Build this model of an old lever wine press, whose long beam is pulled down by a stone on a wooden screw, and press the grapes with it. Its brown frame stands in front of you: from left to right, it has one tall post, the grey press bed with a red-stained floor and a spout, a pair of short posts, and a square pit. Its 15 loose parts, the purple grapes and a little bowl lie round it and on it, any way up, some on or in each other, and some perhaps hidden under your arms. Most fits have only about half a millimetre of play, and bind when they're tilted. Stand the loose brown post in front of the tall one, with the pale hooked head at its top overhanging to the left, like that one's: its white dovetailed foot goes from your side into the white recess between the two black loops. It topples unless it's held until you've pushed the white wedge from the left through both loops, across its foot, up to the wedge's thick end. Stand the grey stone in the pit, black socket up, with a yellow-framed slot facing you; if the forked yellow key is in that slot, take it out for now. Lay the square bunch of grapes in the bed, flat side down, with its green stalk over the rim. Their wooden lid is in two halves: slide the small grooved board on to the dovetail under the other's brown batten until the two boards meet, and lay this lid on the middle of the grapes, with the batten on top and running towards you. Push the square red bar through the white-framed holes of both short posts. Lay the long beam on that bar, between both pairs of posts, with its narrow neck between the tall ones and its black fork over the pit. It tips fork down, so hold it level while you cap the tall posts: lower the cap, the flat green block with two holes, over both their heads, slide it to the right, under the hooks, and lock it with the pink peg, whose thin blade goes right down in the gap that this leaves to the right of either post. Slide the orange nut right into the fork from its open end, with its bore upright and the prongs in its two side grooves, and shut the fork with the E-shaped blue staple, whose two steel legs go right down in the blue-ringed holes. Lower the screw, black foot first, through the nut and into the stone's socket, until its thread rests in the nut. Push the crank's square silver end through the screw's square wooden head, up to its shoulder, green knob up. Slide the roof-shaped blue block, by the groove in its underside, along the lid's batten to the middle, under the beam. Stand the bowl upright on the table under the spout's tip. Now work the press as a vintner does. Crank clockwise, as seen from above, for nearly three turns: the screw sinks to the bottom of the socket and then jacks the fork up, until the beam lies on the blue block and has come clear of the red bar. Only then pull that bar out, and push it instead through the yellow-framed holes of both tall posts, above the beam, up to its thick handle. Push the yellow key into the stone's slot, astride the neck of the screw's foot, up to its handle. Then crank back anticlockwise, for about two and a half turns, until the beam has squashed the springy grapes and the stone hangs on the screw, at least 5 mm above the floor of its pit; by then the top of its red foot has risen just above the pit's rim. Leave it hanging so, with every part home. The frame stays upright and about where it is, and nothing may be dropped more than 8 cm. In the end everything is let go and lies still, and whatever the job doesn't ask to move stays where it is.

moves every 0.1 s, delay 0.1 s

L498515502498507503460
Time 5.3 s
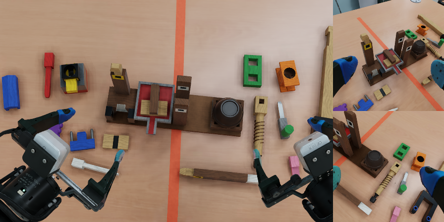C573 R549680292458544579585490551093e567642203 L473675297564530570575491435093e431642209

L497529505497514506460
L496523506498509505473
L496523505497509505492e478498527
L497530505496514506500e475498536
L492538507496517509500
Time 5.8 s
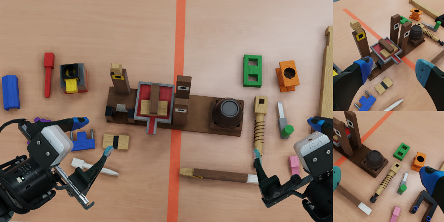C573 R549680292458544579585490551093e567642203 L472687299573540555562494421053e426644219

L494538507496517508500
L493537507495516508500
L492536509496515508500e495506541
L494536509496515507500e497503545
L494538507495516508500
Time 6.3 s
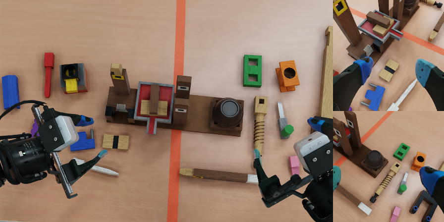C573 R549680292458544579585490551093e567642203 L470704302580552532540495408053e423647236

L494534507496514508500
L496528507497512506500
L497523506497510505500
L498513504498506503500
L502509504499503502500
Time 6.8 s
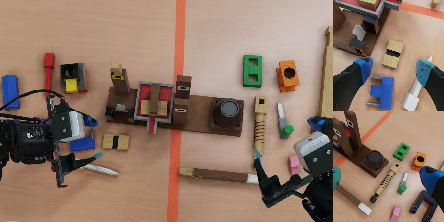C573 R549680292458544579585490551093e567642203 L468719304578562511519493402053e426649255

L505510502499503502500
L508509502499503501500e506499516
L506507503e504497516
L503507503500503502500
L504507502500503501500
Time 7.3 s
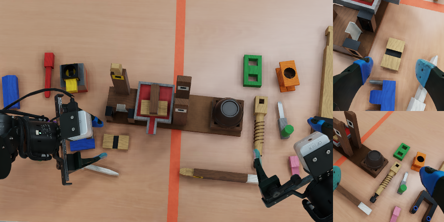C573 R549680292458544579585490551093e567642203 L471723305577563507516492402053e429649260

L505506503
L504506502500502501500
L502503502
L501500502
hold
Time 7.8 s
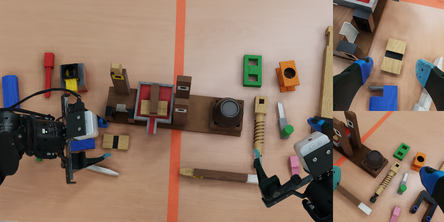C573 R549680292458544579585490551093e567642203 L472725305577564505514492401053e432650263

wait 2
L506505501
L512510502
L515511501
L511509501
L507506502500500500500
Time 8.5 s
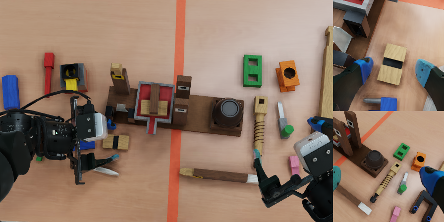C573 R549680292458544579585490551093e567642203 L476729305577564505513491401052e437652264

L506504502
L504501503500500500460
L503500502500501500460
L501500501500501500462
L499501500500500501473
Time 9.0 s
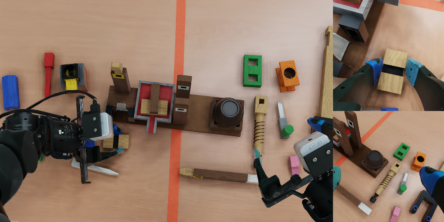C573 R549680292458544579585490551093e567642203 L478730306577564504513491401028e439653265

L499501500500500501473
L500501500500500501473
L499497499
L497493497499499501490
L499485498
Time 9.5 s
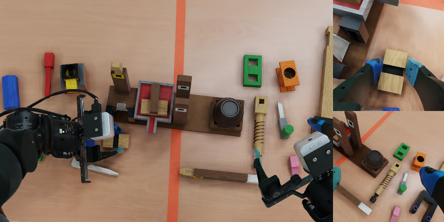C573 R549680292458544579585490551093e567642203 L478729306576565504513492401028e438653265

L501481498
L503485500
L503493499
L501499499
hold
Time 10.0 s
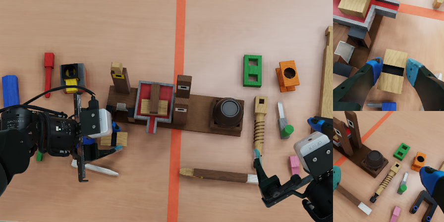C573 R549680292458544579585490551093e567642203 L478724305576565504513491401028e432651261

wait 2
L509501500504493497490
L518503501509486495490
L525505496507483495490
L528504495503482496490
L530502496501482496490
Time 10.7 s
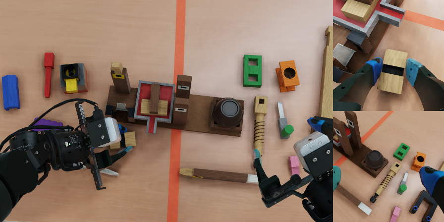C573 R549680292458544579585490551093e567642203 L483726306575561525532499405028e433654254

L528502495500482496490
L525502495498481498490
L525501495496481498490
L523495494495482498490
L518493493495484499490
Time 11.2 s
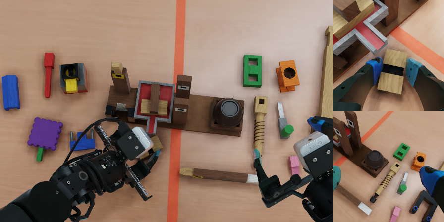C573 R549680292458544579585490551093e567642203 L495727303563561548564494423028e438659244

L512493494496489499490
L507496493496489499490
L502498493496488500490
L503499493497492499490
L503501498499497499490
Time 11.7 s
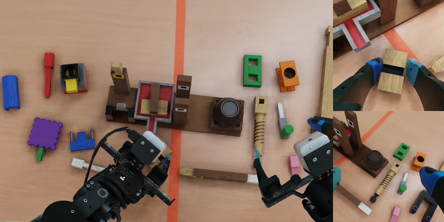C573 R549680292458544579585490551093e567642203 L497726299554564555577490436028e441661238

L501505501
L501507502
L501508501501501500490
L502506503
L501503502
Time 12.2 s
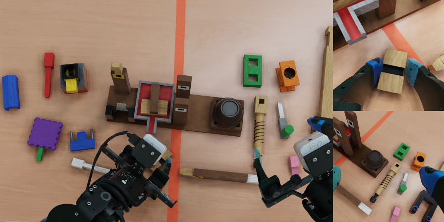C573 R549680292458544579585490551093e567642203 L496729299553565555578489438028e443661237

L503500501
L503499501
L503499501
L502499501
L502498501
L502499501
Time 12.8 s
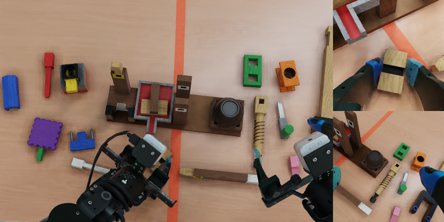C573 R549680292458544579585490551093e567642203 L497730299553564555578490438028e443662238

hold
hold
hold
hold
L499500500500500500516
L500500500500500500516
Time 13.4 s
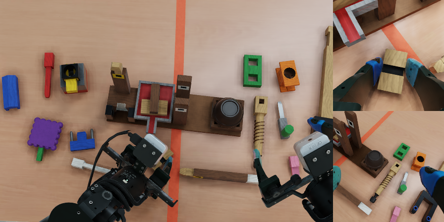C573 R549680292458544579585490551093e567642203 L497729299553564556578490438029e443662238

L500500500500500500514
hold
hold
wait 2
L492493492
L484486484499499500500
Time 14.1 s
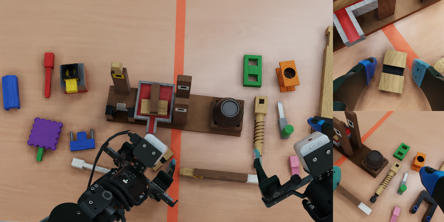C573 R549680292458544579585490551093e567642203 L497728299554563556577490437043e443661237

L487481491501491500493
L495478503503483499493
L503475513505480497500
L502477515505480497500
L500479517505481498500
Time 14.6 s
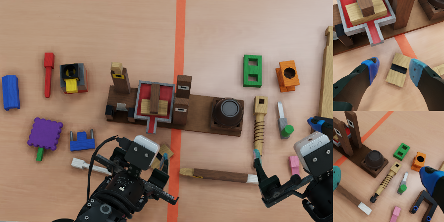C573 R549680292458544579585490551093e567642203 L493719299541560569589492455037e442660231

L500480516504481498500
L500480517505480498500
L500480518505480498500e534506491
L500489516503487498500e530504494
L498501511500492499500
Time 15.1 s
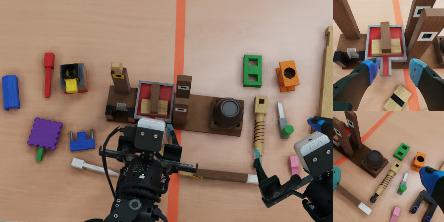C573 R549680292458544579585490551093e567642203 L494708308518550585598492484037e453663228

L495507508499495501500
L497504508500496500500
L498501509501497500500
L498502508500497500500
L498502508500497500500e511501502
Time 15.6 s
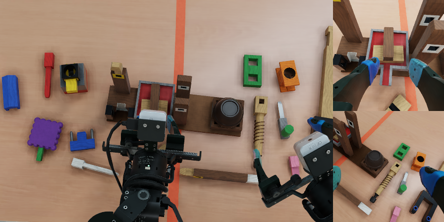C573 R549680292458544579585490551093e567642203 L494710312512551585599492490037e458664229

L498502507501497499500e510501500
L498502502
L498502500
hold
hold
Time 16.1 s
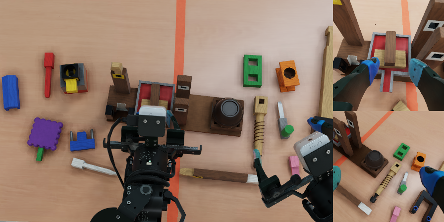C573 R549680292458544579585490551093e567642203 L493710314510550586599492493037e461664230

L499504507
L499508514
L498508517
L498508514
L500505510
L501503508
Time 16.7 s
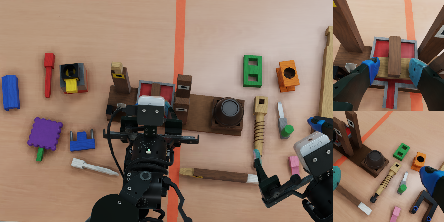C573 R549680292458544579585490551093e567642203 L492714319509550586600493494036e463665235

L502501505499500499464
L502499503500500499464
L501500500500500499479
L500501499499500500486
L499501499499500500486
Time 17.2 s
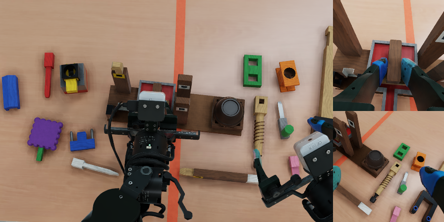C573 R549680292458544579585490551093e567642203 L493714321510550586599492493015e463665236

L499501500500500500486
L499497498
L498493497499500501490
L499485499
L500481499
L501486499
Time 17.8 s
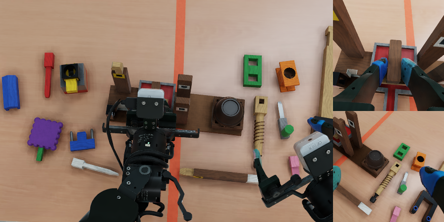C573 R549680292458544579585490551093e567642203 L492710321509551586600492494015e462665235

L501494499
L500501498
hold
hold
L489500489500503500490
L478500479500505499490
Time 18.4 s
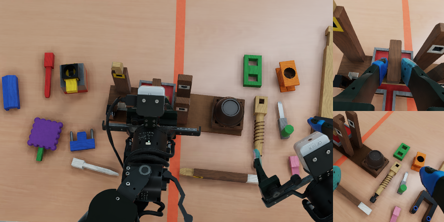C573 R549680292458544579585490551093e567642203 L492708320510550586599492493015e460665234

L475501477500505500490
L476501479501505499490
L476503477501506498490
L476506477501505500490
L479514481501505500490
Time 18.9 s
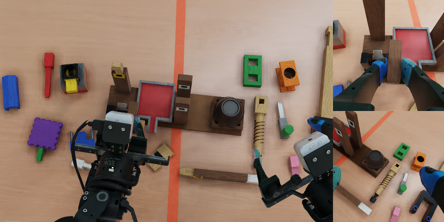C573 R549680292458544579585490551093e567642203 L481710309519550584598491483015e448661225

L483519485500505499490
L482523486499504500490
L487517489
L492516494499501500490
L496515497500501499490
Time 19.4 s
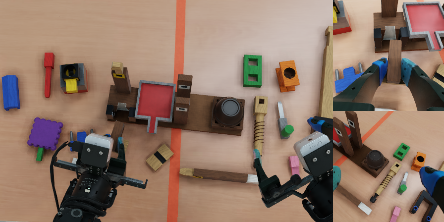C573 R549680292458544579585490551093e567642203 L474718303526549583596490475015e443658222

L497514499500501499490
L498510501
L499506501
L500505501501500500490
L501506502
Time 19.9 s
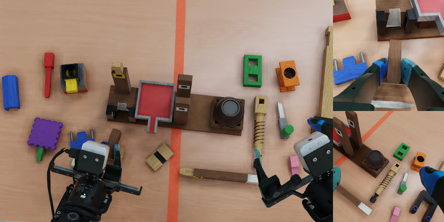C573 R549680292458544579585490551093e567642203 L472723301527550582596491474015e444659224

L502507502
L502507502
L501504502
L501501502
L502499502
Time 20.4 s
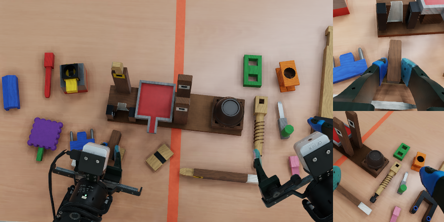C573 R549680292458544579585490551093e567642203 L472726302527550582596491474015e445660225

L502499502
L502499502
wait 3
L500500500500501500516
L500500500500501500516
L499500500500500500513
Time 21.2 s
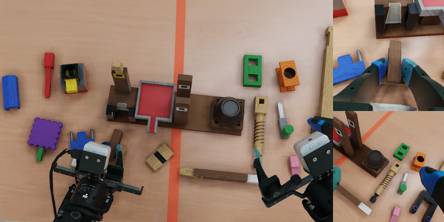C573 R549680292458544579585490551093e567642203 L472726302528549582596490473023e445660225

hold
hold
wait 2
L496494489
L491489478
L479490477494499502509
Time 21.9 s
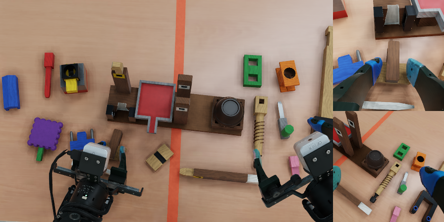C573 R549680292458544579585490551093e567642203 L472724298529549582596490472030e443658224

L468492485488498503509
L468492493489499503505
L469492496490499503500
L467496493488499503500
L467496495489499503500
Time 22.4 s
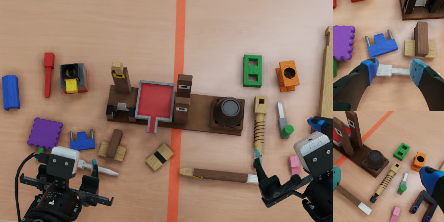C573 R549680292458544579585490551093e567642203 L457722294524564573597490477038e433651219

L467496496489500504500
L471496496490500503500
L473496497492499503500
L480497496493499502500
L488499497495500501500
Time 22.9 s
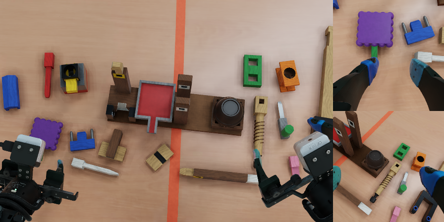C573 R549680292458544579585490551093e567642203 L441720292518577561598492480038e425645221

L493503500497500501500
L494507502497500501500
L493508504497499501500
L495507504497500500500
L496506502497500500500
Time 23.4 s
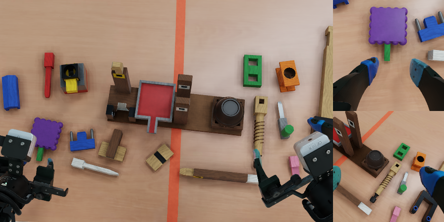C573 R549680292458544579585490551093e567642203 L438722293517580558598493480038e424645223

L496506502
L496506501497499500500
L497506501497499500500
L499504501
L501502499
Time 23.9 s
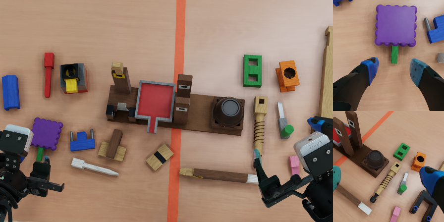C573 R549680292458544579585490551093e567642203 L436724295516582556598494481038e424646225

L502501498
L502501498
L501501498
L501501498
L501501499
hold
L502506504
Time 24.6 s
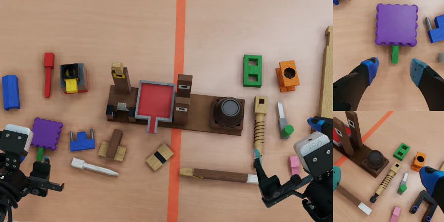C573 R549680292458544579585490551093e567642203 L436724294516582555598493481038e425647225

L502512509
L502513510
L500512509
L500509507
L500506505
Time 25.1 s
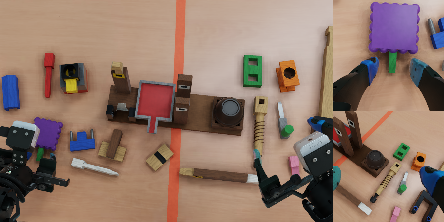C573 R549680292458544579585490551093e567642203 L437730297517583554598492482038e427650228

L499502504501500501462
L499501501501500501462
L498501500500500501476
L498501500500500501493
L498501500500500501493
